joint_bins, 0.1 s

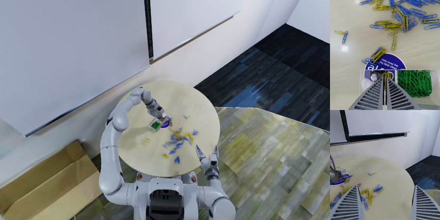R joints -142 5 8 -166 4 -23 8, 363 -256 165, 94 1 -34, 0 -100 -1, 119. L joints -28 16 135 -46 -45 -21 -58, 635 63 59, 4 -31 -95, -81 54 -21, 5. Camera -142 0 1317, 56 2 -83, 4 -100 0

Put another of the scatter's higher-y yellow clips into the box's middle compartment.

128 128 128 128 128 128 128 253 128 128 128 128 128 128 128 12
